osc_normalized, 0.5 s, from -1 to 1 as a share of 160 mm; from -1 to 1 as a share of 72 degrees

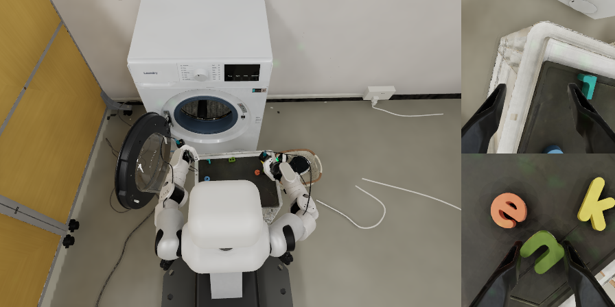R 356 -199 489, 30 37 -88, 77 -63 0, 27. L 410 140 522, 44 -15 -89, 31 -90 30, 40. Camera -132 -11 1608, 46 -2 -89, -3 -100 1

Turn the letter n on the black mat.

[-0.003, 0.003, -0.055, 0.000, 0.008, 0.006, -0.01, 0.000, 0.000, 0.000, 0.000, 0.000, 0.000, -0.95]
